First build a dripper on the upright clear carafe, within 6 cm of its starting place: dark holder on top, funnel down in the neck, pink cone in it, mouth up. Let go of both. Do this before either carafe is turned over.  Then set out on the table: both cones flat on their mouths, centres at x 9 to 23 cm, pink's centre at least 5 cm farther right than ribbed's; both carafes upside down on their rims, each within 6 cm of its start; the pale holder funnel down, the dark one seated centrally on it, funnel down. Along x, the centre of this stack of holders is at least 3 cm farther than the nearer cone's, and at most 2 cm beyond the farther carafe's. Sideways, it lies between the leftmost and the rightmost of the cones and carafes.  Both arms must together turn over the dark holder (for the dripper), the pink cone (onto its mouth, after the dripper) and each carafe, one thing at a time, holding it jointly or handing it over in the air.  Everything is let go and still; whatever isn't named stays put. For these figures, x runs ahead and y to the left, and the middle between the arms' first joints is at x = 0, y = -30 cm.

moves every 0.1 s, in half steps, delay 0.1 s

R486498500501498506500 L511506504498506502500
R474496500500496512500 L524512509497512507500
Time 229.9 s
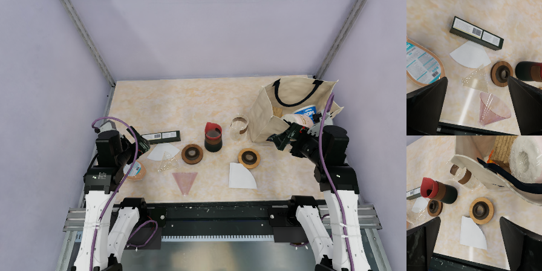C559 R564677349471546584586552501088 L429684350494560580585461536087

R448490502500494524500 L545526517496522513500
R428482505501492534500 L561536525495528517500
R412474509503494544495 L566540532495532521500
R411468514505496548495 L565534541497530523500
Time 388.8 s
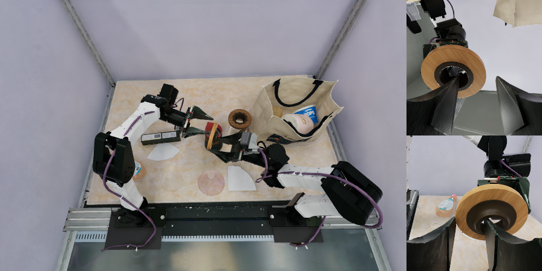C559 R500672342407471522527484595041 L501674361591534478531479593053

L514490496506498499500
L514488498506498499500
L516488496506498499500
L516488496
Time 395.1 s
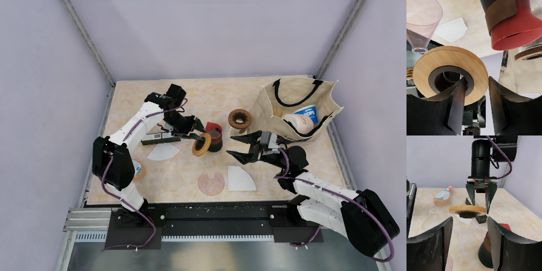C559 R516673343407475526531486594051 L491695362547588496534486593032

L450558502505486562490
L448564504506486564490
L446572504506486564490
L444580505506484564490
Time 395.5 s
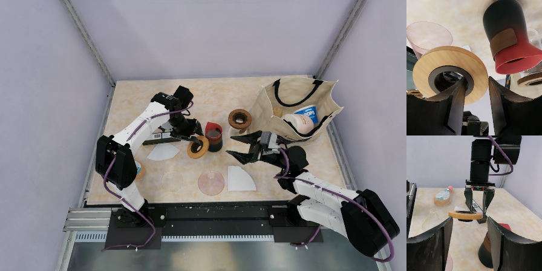C559 R516673343407475526531486594051 L486702362523597501534491594032

L442588505508484564490
L440594503508484566490
L439598501507486562490
L444594505509486557490
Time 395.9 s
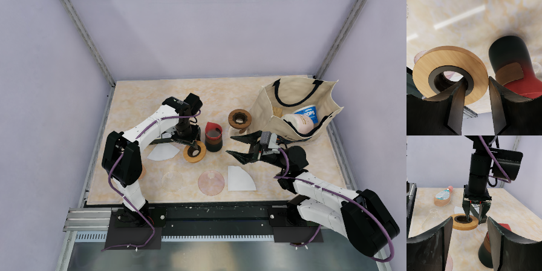C559 R516673343407475526531486594050 L481714362498600503532498595032

L452568505509488543490
L458556506509490535490
L462548506509492531490
L466544503506494527490
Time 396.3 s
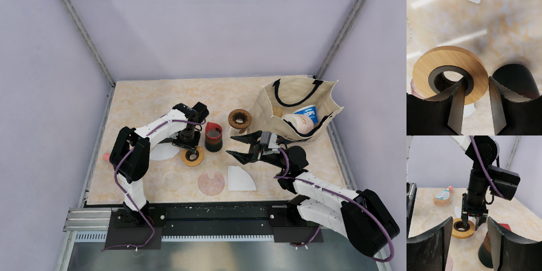C559 R516673343407475526531486594050 L478722364485599506529499596032

L469546499504496524490
L471542496503498520490
L473536494503498518490
L475530494502498516490
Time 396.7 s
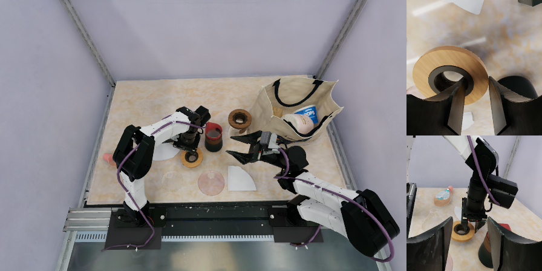C559 R516673343407475526531486594050 L477728364479598507527499596032

L477528495502498514490
L477528493500498514490
L476530491500498514490
L476530491500498514490
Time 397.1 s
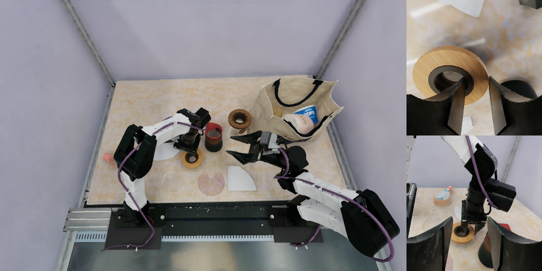C559 R516673343407475526531486594050 L477730365479597508527498596032

L476528489500500514490
L476520491500500514490
L476516491500500514490
L476514489500500514490
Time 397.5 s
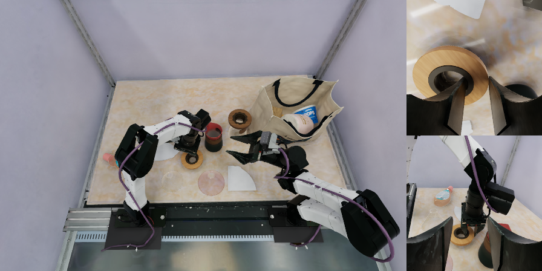C559 R516673343407475526531485594050 L477732365479597508527498596032

L476512489498500514490
L474512488498500514490
L478510489498500512490
L480506491498498510490
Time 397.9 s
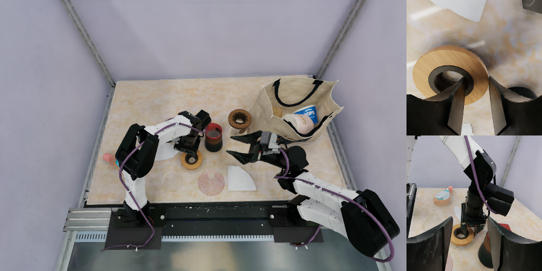C559 R516673343407475526531485594050 L475733364476597508527498596032

L489502494499498506490
L491502493
L493502493
L493502495
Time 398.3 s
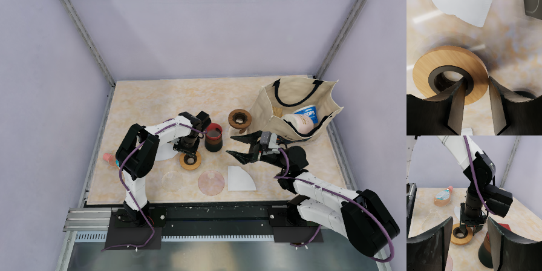C559 R516673343407475526531485594050 L475733364474596509526498596032

L495502495
L495502495
L495502495
L495502495
L495502495
L495502495
R499504506497500494500 L495500495498502502533
R498508512496500488500 L495500495498502502533
R498518527492498475500 L495500497498502502531
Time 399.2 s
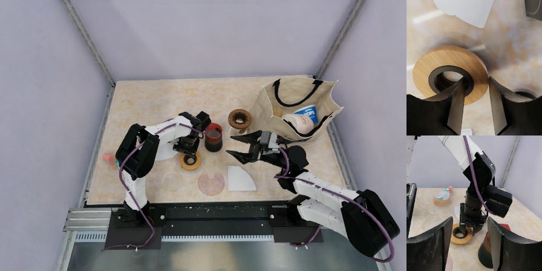C559 R516672343407476526531485594050 L474733363473596508526500597047

R497532535486496464500 L507492505
R496548543481494454500 L512482510503500495500
R494562541478492449500 L512474510503500495500
R494578539473490443500 L512454510503500495500
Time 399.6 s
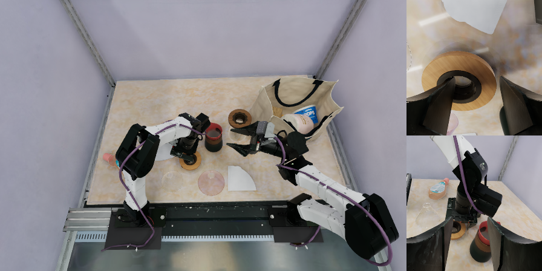C559 R516670349405488527529482594050 L472734362470595506526502596064

R498586537471490442500 L514438514505500493500
R503586532473490441500 L500426510511502492500
R510582527475490441500 L484420504515502492500
R516578522475490443506 L457418498521504489500
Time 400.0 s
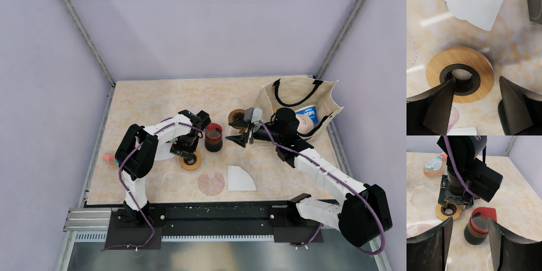C559 R515675358404513525523484596050 L472729362470595506526502596064

R519572517477490445506 L434424494523506488500
R520566509481492454500 L432446492519506489500
R521564507481494456500 L430452507517504489500
R523558507483494456500 L436456516516508487500
